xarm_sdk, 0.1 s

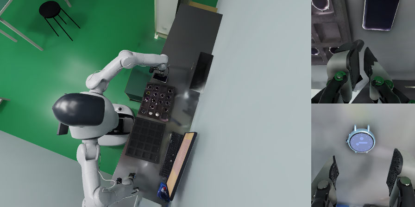R 237 -523 47, 1 0 -100, -3 100 0, 66. L 492 489 176, 0 0 -100, 22 97 0, 0. Camera 447 -107 1373, -1 23 -97, 100 3 0
right.set_servo_cartesian([236.8, -522.5, 47.5, 179.9, 0.4, -178.3])
right.set_gripper_position(467)
left.set_servo_cartesian([491.7, 489.1, 176.5, -179.8, 0.2, 167.0])
left.set_gripper_position(0)

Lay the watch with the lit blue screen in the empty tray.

right.set_servo_cartesian([235.9, -524.0, 33.6, 179.8, 0.0, -180.3])
right.set_gripper_position(464)
left.set_servo_cartesian([491.7, 488.9, 176.4, -179.9, 0.2, 167.1])
